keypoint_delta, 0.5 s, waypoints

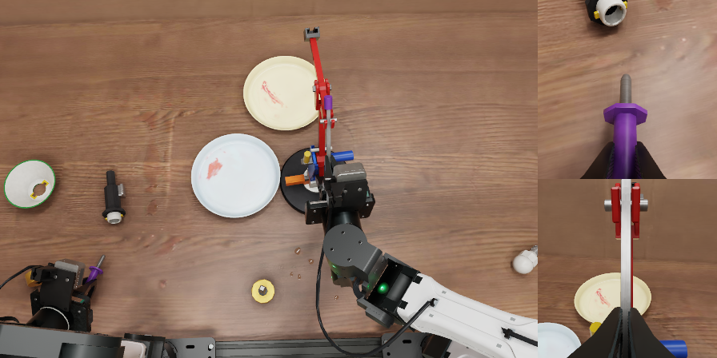R 88 698 264, -11 14 98, 99 0 11, 5. L -344 861 89, 21 72 66, 97 -5 -25, 12. Camera 917, -1 95 32, 100 1 0

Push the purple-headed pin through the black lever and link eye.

R500500500505500501495500499 L549475646589467450624472461
